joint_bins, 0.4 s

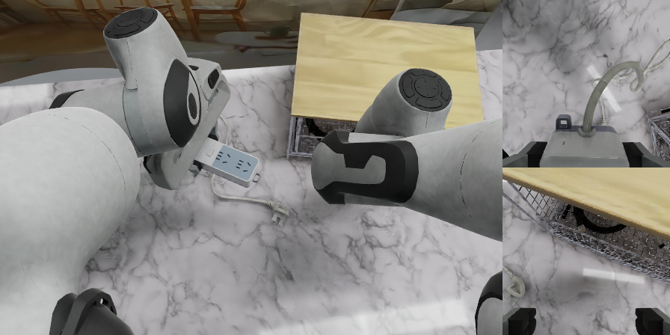R joints 11 6 -7 -146 12 161 26, 487 -194 167, 16 7 -98, 20 -98 -3, 74. L joints -9 5 -3 -130 -18 129 -15, 490 85 234, -13 -22 -97, 87 -50 0, 48. Camera 87 40 960, 45 -4 -89, -9 -100 0

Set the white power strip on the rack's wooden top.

138 89 141 120 136 98 93 250 128 128 128 128 128 128 128 19
